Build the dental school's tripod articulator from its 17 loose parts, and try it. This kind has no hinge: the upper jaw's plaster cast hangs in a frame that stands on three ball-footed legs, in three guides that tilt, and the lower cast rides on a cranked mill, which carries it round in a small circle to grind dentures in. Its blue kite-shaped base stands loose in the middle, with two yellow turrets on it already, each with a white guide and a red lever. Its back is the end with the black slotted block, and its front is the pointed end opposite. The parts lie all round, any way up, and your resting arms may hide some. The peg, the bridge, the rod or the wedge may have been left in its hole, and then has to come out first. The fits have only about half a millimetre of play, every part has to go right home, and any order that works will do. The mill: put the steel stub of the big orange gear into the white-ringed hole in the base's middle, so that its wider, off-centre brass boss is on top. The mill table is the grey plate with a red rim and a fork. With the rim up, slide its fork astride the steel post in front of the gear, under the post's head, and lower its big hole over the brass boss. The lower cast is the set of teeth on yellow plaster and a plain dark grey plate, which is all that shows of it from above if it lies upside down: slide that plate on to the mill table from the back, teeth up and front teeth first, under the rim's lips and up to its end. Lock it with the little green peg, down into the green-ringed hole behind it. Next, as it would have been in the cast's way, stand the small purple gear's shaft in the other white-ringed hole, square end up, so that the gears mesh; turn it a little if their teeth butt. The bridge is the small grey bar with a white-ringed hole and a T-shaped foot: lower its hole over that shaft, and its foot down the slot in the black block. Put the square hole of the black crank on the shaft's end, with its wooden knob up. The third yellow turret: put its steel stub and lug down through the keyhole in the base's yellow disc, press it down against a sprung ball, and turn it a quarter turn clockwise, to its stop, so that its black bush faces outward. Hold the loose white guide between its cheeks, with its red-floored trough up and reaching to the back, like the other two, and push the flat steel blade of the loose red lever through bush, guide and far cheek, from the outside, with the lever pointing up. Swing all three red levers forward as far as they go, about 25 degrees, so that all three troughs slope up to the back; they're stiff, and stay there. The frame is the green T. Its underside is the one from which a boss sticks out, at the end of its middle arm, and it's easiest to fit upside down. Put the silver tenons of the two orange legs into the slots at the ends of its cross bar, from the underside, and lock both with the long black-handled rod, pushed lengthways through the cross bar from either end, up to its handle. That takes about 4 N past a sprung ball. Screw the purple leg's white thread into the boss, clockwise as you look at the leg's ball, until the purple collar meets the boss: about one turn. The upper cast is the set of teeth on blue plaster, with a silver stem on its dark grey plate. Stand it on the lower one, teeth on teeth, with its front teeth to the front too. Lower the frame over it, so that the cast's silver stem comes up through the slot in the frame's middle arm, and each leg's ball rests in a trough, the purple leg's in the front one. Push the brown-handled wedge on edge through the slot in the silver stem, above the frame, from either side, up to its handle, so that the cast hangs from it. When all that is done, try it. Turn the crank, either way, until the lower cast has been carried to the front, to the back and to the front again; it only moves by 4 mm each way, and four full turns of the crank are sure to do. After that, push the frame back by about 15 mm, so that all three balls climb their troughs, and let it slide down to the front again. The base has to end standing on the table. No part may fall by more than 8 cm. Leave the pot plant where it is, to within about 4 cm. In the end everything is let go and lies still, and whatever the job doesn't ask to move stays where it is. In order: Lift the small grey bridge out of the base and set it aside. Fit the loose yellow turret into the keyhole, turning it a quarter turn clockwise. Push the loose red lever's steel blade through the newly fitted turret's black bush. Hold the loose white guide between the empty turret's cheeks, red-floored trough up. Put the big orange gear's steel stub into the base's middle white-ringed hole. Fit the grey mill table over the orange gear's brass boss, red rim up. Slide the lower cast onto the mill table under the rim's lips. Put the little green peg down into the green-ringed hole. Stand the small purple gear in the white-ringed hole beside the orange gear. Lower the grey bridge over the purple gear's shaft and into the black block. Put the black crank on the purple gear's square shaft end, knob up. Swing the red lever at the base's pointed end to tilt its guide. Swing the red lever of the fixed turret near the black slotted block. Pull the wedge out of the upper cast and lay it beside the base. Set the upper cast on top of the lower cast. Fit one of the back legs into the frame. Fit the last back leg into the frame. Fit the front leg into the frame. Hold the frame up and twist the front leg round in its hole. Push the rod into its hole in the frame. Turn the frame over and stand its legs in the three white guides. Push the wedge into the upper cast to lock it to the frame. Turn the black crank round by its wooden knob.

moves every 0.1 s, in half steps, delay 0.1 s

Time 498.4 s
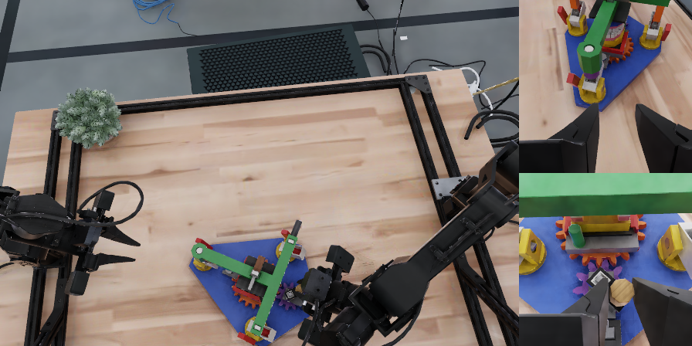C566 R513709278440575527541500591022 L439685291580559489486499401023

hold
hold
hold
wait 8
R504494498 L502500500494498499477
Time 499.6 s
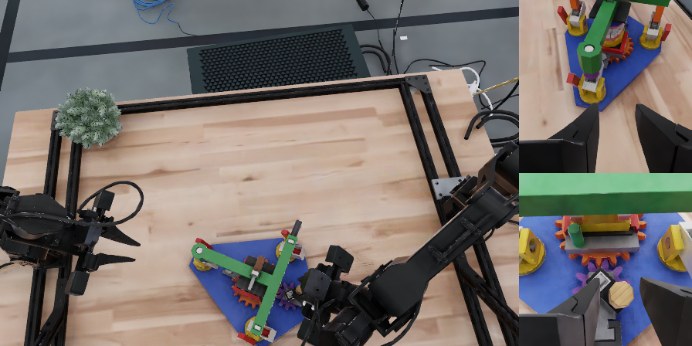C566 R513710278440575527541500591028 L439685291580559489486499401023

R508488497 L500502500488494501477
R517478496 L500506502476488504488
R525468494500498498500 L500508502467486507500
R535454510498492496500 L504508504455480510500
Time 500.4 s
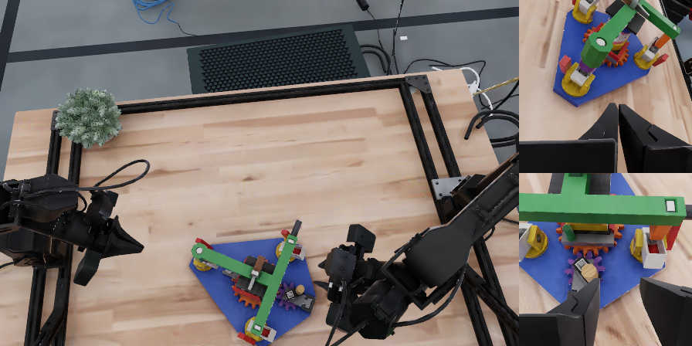C566 R524694284439578517531503595028 L442687293580557480511453412000

R579452576493454509500 L569532517431472511500
R586472567498448520500 L564540519439474510500
R589484557501446526500 L557544516447478509500
R577500536507452531500 L537534512463486506500
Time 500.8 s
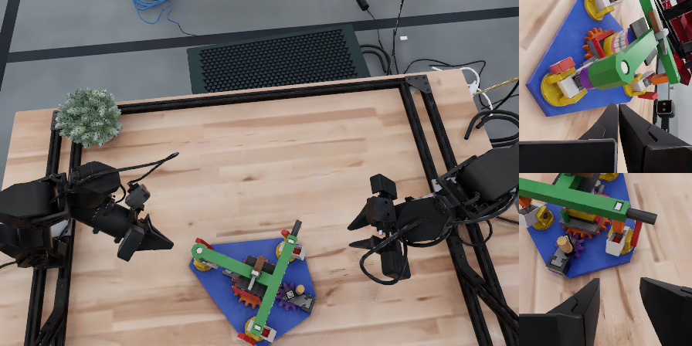C566 R540685298431572492498509600028 L455694296580552471530422445000

R560506522509458533500 L521524508473490505500
R539510512508472525500 L508512503488496503500
R524508504506482519500 L502506500
R510502501503492510500
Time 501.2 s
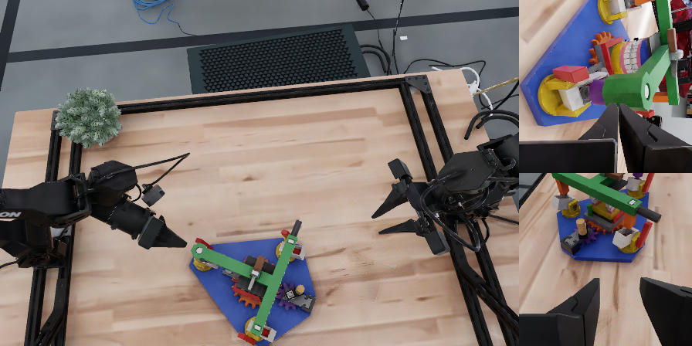C566 R551685302422557475471502596028 L459698298581549468535415460000

hold
hold
hold
hold
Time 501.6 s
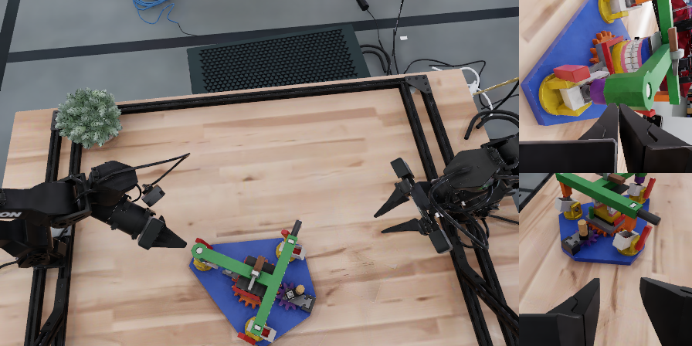C566 R552685302420555474469500595028 L459699298581549468535415460000

L502500498
L506498499
L511498495
L515498493
L519496492
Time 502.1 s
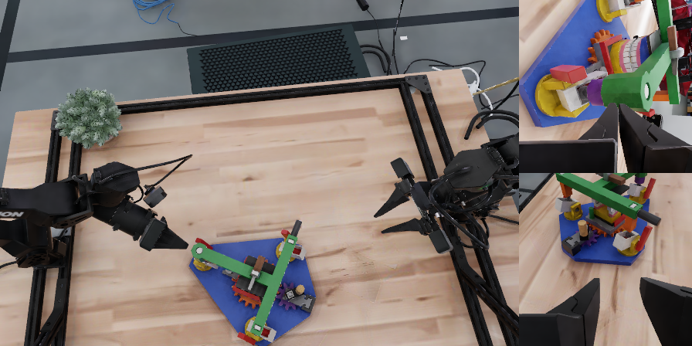C566 R552685302420555474469500595028 L460699297581549467535415459000

L521496492498498500500
L515496493
L511496495
L511494495
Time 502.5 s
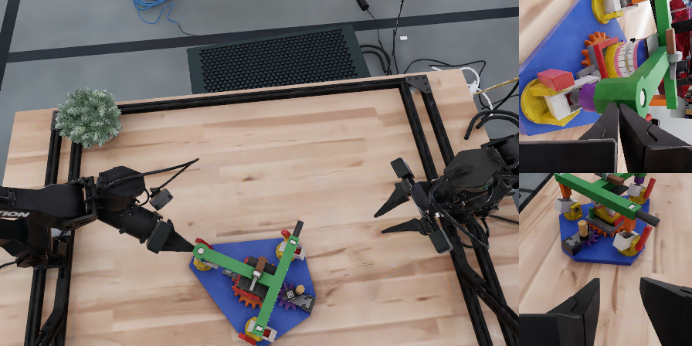C566 R552685302420555474469500595028 L464698295581549468535415461000

L513492495
L510494497
L508496499
L508496497
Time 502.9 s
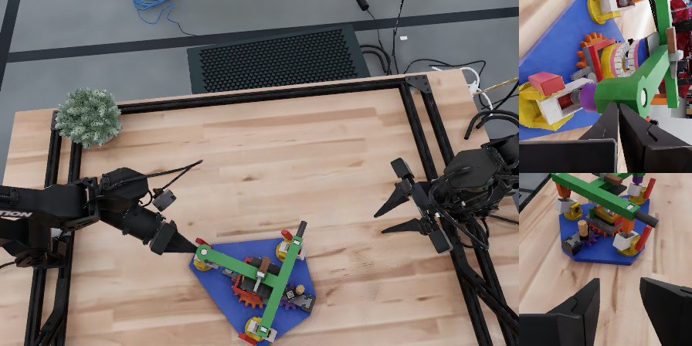C566 R552685302420555474469500595028 L465697295581549468536415460000

L511496495
L508494497
L506494499
L504496498
